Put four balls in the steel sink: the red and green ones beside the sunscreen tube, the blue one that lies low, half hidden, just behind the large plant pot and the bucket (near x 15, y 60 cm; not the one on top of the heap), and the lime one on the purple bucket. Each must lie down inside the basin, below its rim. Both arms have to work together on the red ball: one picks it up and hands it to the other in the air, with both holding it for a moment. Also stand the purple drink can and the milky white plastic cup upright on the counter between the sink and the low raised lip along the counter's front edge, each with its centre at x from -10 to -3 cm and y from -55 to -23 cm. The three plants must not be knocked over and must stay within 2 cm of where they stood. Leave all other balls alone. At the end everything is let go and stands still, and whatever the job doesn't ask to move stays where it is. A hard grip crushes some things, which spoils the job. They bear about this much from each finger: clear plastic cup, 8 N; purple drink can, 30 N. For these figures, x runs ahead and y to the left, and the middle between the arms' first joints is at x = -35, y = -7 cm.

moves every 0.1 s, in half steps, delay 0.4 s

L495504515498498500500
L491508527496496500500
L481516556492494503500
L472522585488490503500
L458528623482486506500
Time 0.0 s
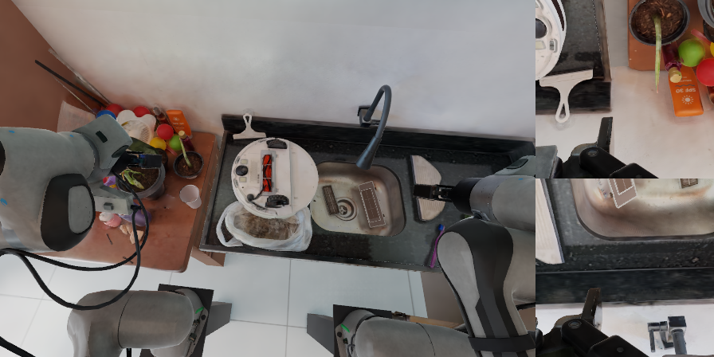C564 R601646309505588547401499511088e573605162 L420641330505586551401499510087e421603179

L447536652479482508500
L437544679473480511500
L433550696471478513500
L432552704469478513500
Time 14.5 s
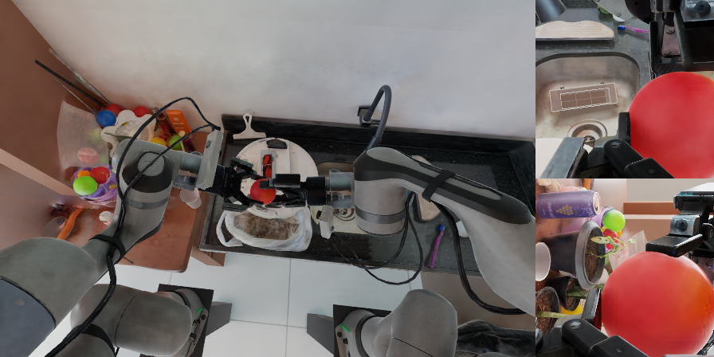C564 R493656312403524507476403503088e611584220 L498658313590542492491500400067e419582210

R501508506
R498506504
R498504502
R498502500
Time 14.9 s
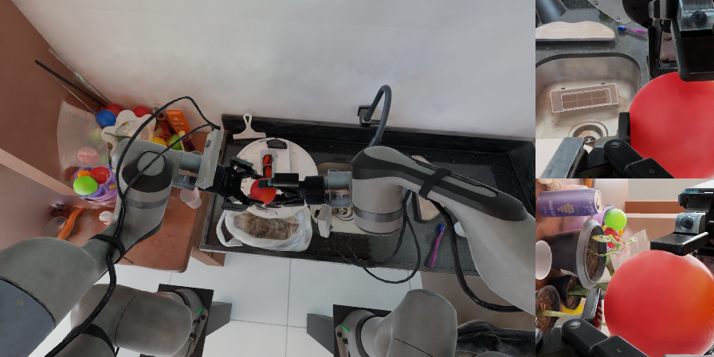C564 R493656313403524508476403503088e610583221 L498657313590542492491501400067e419582210

R498502500
Re491496495
hold
hold
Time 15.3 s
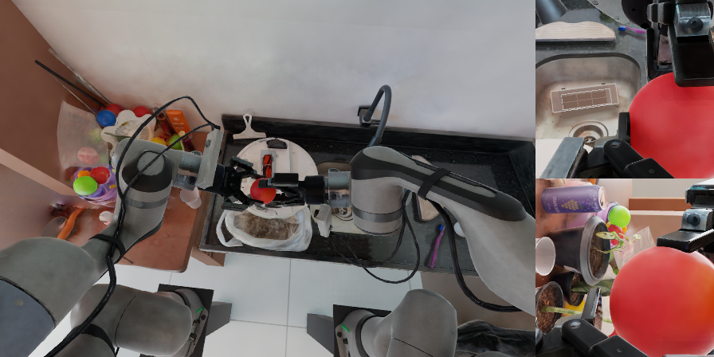C564 R493657313404525508475403502088e610583221 L498657313590542492491501400067e419582210

hold
R504498502
R504498502
R502496498
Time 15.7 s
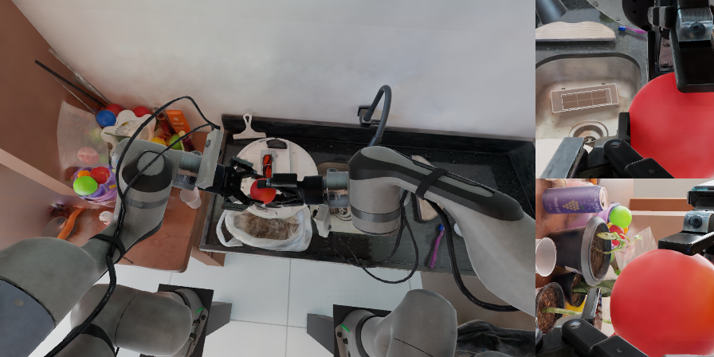C564 R492657313404526508474403502088e609583221 L498657313590542492491501400067e419582210

R500496496
R500498496
hold
hold
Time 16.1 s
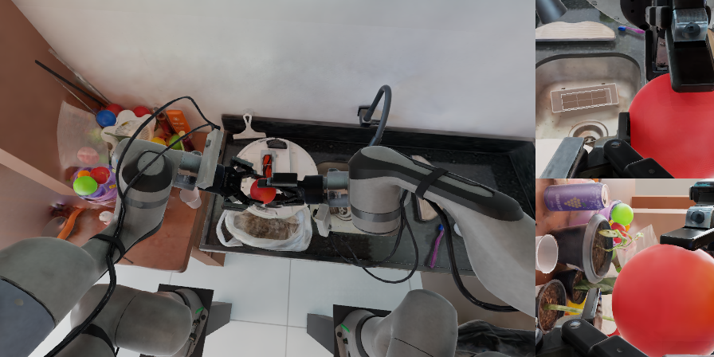C564 R493657314404526509474403502088e609583221 L498657313590542492491501400067e419582210

hold
hold
R500502498500500500467
R500502500500500500467
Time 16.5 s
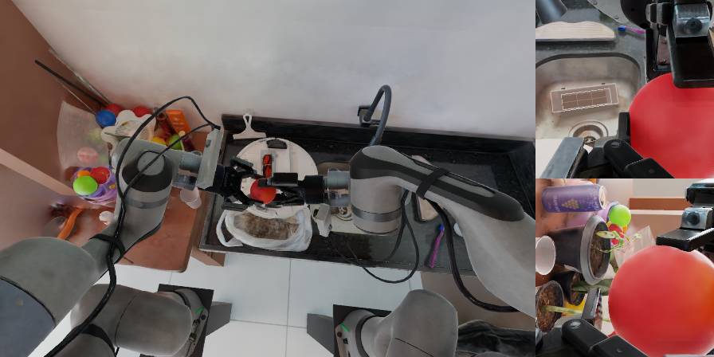C564 R493656314404525509475403502088e608583221 L498657313590542492491501400067e419582210

R500502500500500500468
R498498498500500500484
R498496496500500500487
R498496496500500500487
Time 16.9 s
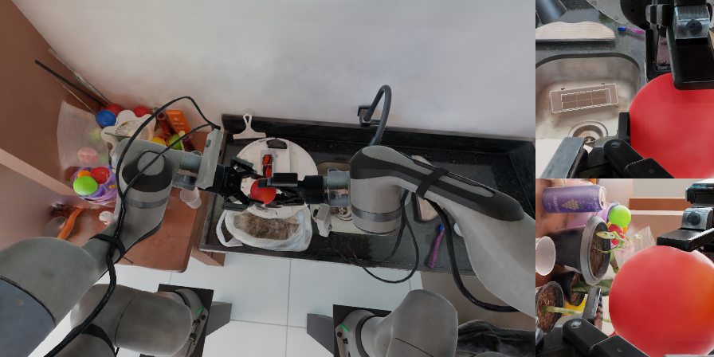C564 R493657314404526509474403502071e608583221 L498657313590542492491501400068e419582210

R498496496500500500487
R498496498
R498496498
R498496496
R498496498
R498496498
R498496498
R498496498
R498496498
R498496498
R498496498
R498496496
R498496496
R498496496
R498496496
R498496496
R498496496
